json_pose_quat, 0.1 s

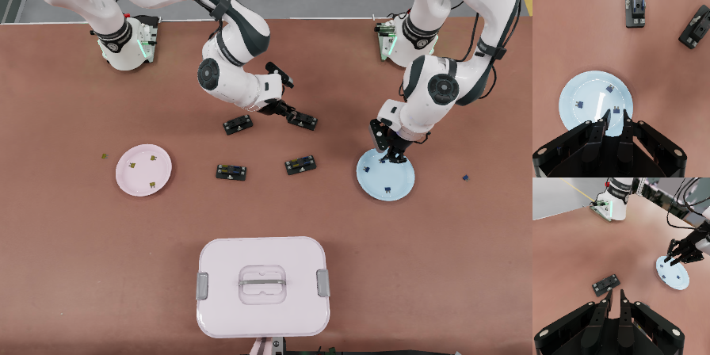R 324 86 137, -20 59 -78, 78 58 24, 18. L 431 376 64, -1 -6 -100, -97 -22 2, 28. Camera 869 28 1034, -35 -3 -94, -1 100 -2
{"right": {"position": [0.324, 0.086, 0.137], "rotation": [0.227, -0.389, -0.859, -0.243], "gripper": 0.018}, "left": {"position": [0.431, 0.376, 0.064], "rotation": [0.028, 0.782, -0.622, 0.016], "gripper": 0.028}}

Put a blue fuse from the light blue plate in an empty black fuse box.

{"right": {"position": [0.320, 0.093, 0.145], "rotation": [0.205, -0.371, -0.868, -0.259]}, "left": {"position": [0.433, 0.378, 0.049], "rotation": [0.011, 0.778, -0.628, 0.011]}}
